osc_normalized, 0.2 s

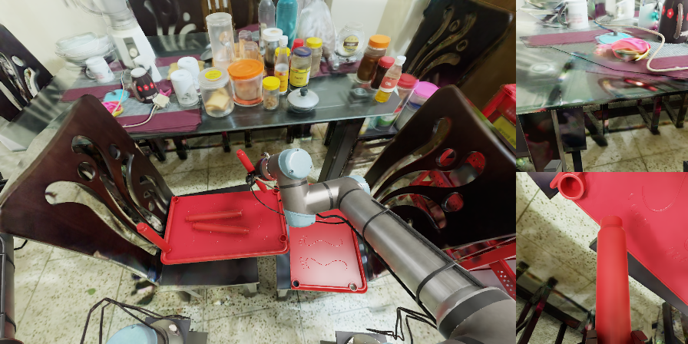R 535 48 271, 48 42 -77, -77 62 -14, 27. L 374 703 436, 85 1 -52, 0 -100 -2, 87. Camera 61 -20 909, 60 6 -80, 6 -100 -3

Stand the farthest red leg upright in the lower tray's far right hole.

[0.019, -0.172, 0.053, 0.249, -0.142, -0.115, 1.00, 0.000, 0.000, 0.000, 0.000, 0.000, 0.000, -0.99]
